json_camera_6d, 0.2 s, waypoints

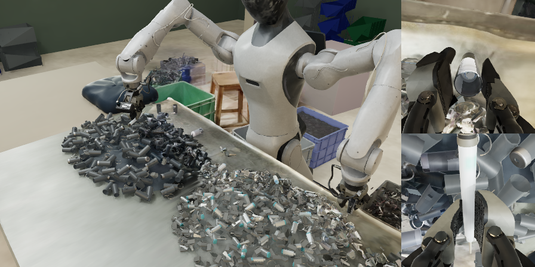R -288 -69 1416, -1 89 46, -96 -14 25, 11. L 495 233 1049, 23 69 68, 73 33 -59, 23. Camera 761, 0 -87 -49
{"right": {"position": [-0.288, -0.069, 1.416], "rotation": [-0.289, 0.439, -0.851, -0.957, -0.137, 0.255], "gripper": 0.011}, "left": {"position": [0.495, 0.233, 1.049], "rotation": [0.638, -0.639, 0.430, 0.733, 0.334, -0.593], "gripper": 0.023}}

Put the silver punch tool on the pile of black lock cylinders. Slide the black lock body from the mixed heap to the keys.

{"right": {"position": [-0.291, -0.067, 1.411], "rotation": [-0.255, 0.450, -0.856, -0.967, -0.124, 0.223], "gripper": 0.000}, "left": {"position": [0.495, 0.233, 1.049], "rotation": [0.638, -0.639, 0.429, 0.733, 0.334, -0.593], "gripper": 0.000}}
